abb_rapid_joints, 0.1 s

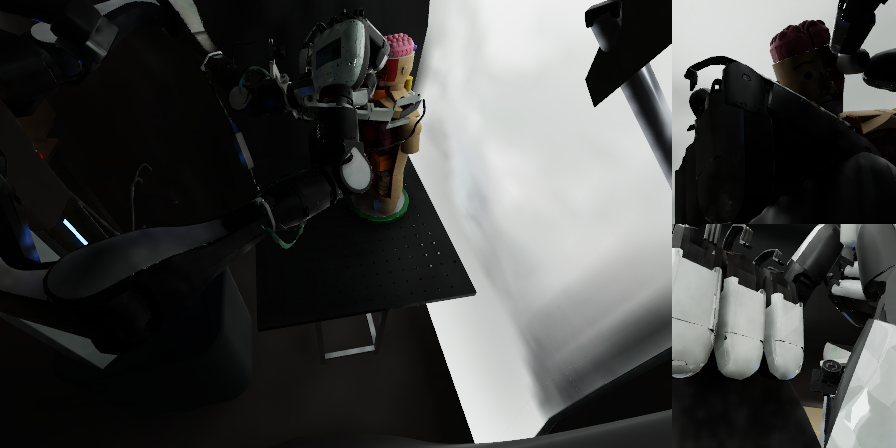R joints -5 -69 80 -42 66 -52, 530 -11 359, 12 84 -53, 6 -54 -84, 12, tips 52 97 72, 53 60 76, 28 80 14, 41 79 -2, 54 79 -14. L joints 23 -65 52 142 51 68, 519 128 363, 72 63 30, 66 -75 0, 76, tips 35 -126 76, 36 -24 81, 23 -73 15, 37 -72 0, 52 -72 -12. Camera 352 -564 630, 14 64 -76, 97 -23 -2
T_ROB_R: MoveAbsJ [-5.2,-69.4,80.0,-42.0,65.9,-52.2], vmax, fine, tool0;
T_ROB_R: g_MoveTo 12.0;
T_ROB_R: Set_thumb [51.7,96.6,71.8];
T_ROB_R: Set_index [53.0,59.6,76.2];
T_ROB_R: Set_middle [27.6,80.0,14.3];
T_ROB_R: Set_ring [40.7,78.9,-1.8];
T_ROB_R: Set_little [54.1,78.8,-14.1];
T_ROB_L: MoveAbsJ [22.8,-65.3,52.4,141.8,50.7,67.6], vmax, fine, tool0;
T_ROB_L: g_MoveTo 76.1;
T_ROB_L: Set_thumb [35.1,-126.3,76.3];
T_ROB_L: Set_index [36.4,-23.8,80.5];
T_ROB_L: Set_middle [23.3,-72.7,15.0];
T_ROB_L: Set_ring [37.4,-72.3,0.4];
T_ROB_L: Set_little [52.5,-72.2,-12.1];

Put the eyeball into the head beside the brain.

T_ROB_R: MoveAbsJ [-5.2,-70.1,81.2,-42.2,66.3,-51.7], vmax, fine, tool0;
T_ROB_R: g_MoveTo 0.0;
T_ROB_R: Set_thumb [51.7,97.3,72.0];
T_ROB_R: Set_index [53.0,59.5,76.2];
T_ROB_L: g_MoveTo 81.5;
T_ROB_L: Set_thumb [35.3,-125.5,76.4];
T_ROB_L: Set_index [36.5,-24.6,80.4];
